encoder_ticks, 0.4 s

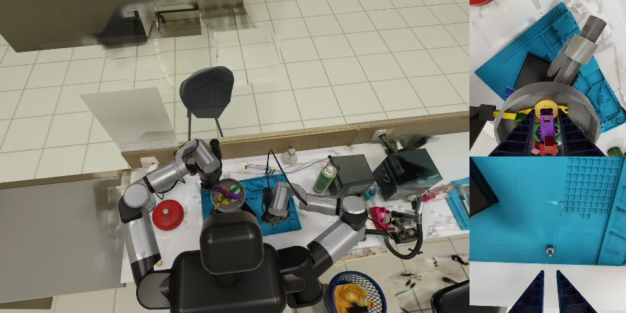R joints -60 -74 66 -126 -76 78 -29, 258 -233 71, 0 0 -100, 12 -99 0, 16. L joints -105 41 -76 -78 104 87 -31, 409 25 230, 1 -3 -100, 85 -52 2, 29. Camera -83 -35 1323, 50 -3 -86, -11 -99 -2
1369,1208,2803,617,1188,2935,1719,16,858,2518,1185,1160,3226,3033,1692,29

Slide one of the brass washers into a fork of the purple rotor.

1369,1208,2803,617,1188,2935,1719,16,852,2506,1186,1156,3227,3032,1675,0
